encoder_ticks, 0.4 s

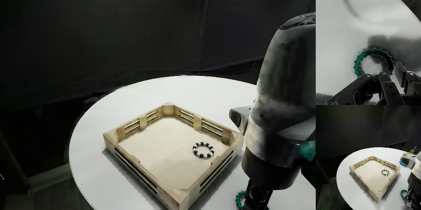R joints 35 10 4 -142 -3 151 19, 369 303 17, 0 0 -100, -38 92 0, 19. Camera 281 549 376, 77 -42 -49, -50 -86 -4
2447,2160,2092,433,2019,3766,2266,19

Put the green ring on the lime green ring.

2446,2125,2093,434,2026,3730,2261,0
